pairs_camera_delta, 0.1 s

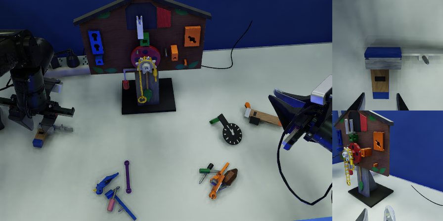R 224 -26 610, -70 -58 42, 71 -52 47, 16. L -308 44 727, -17 66 73, 98 17 7, 30. Camera 618, 0 -68 -73

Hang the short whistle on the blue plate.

R: position x=+0 y=+0 z=+0 grip=-1 | L: position x=-2 y=+7 z=+14 rotation rx=+0.1 ry=-0.2 rz=-0.3 grip=+1
